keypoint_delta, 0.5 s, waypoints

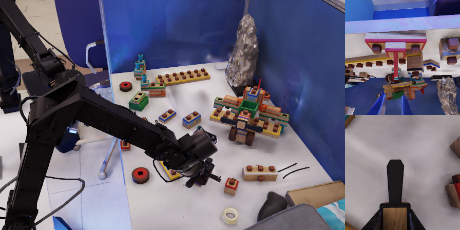R 78 694 610, 36 79 50, 82 0 -58, 31. L -194 638 776, 71 70 9, -12 0 99, 19. Camera 740, 0 63 78, 100 0 0

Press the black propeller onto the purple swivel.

R498506500526500482476500517 L500500500500500504501500495
